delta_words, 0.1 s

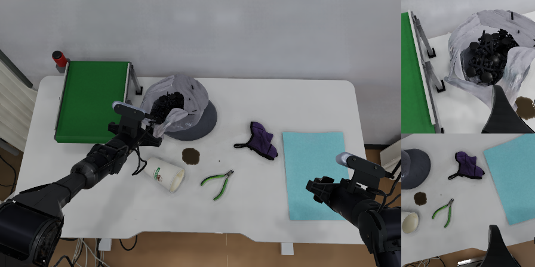R 272 735 164, -8 87 49, 93 25 -29, 37. L -159 859 370, 26 68 69, 94 -2 -33, 35. Camera 1116, -1 93 37, 100 1 0

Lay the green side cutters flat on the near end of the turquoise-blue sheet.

R left 17 down 10 away 37 tipnear 4 cw 3 tipleft 3 close 1 L left 7 up 3 near 25 tipaway 1 open 1
